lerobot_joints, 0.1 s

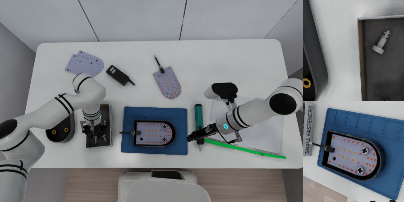R joints 43 66 -136 -97 106 63 22, 232 -122 162, -18 46 -87, 24 -84 -49, 22. L joints -51 -98 -47 -59 -64 92 -225, 248 260 37, -32 20 -93, 7 -97 -24, 21. Camera 157 -2 852, 28 4 -96, 2 -100 -3
{"right_j1.pos": 43.3, "right_j2.pos": 66.4, "right_j3.pos": -136.0, "right_j4.pos": -96.9, "right_j5.pos": 106.0, "right_j6.pos": 63.0, "right_j7.pos": 21.6, "right_grip.pos": 35, "left_j1.pos": -51.4, "left_j2.pos": -97.6, "left_j3.pos": -47.2, "left_j4.pos": -58.6, "left_j5.pos": -64.2, "left_j6.pos": 91.9, "left_j7.pos": -224.5, "left_grip.pos": 34}

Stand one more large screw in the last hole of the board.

{"right_j1.pos": 43.3, "right_j2.pos": 66.4, "right_j3.pos": -136.0, "right_j4.pos": -96.9, "right_j5.pos": 106.0, "right_j6.pos": 63.0, "right_j7.pos": 21.6, "right_grip.pos": 35, "left_j1.pos": -50.7, "left_j2.pos": -98.2, "left_j3.pos": -46.7, "left_j4.pos": -57.8, "left_j5.pos": -63.7, "left_j6.pos": 90.9, "left_j7.pos": -224.0, "left_grip.pos": 33}
